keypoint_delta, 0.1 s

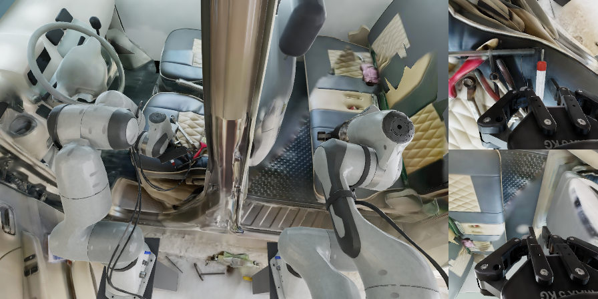R 363 736 464, -1 88 47, -100 -2 2, 18. L -243 1182 619, 0 100 -1, -90 0 -44, 33. Camera 1215, 2 87 49, 100 -2 0

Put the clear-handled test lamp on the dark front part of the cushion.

R500500500496500500504500500 L500502500530500516470500487
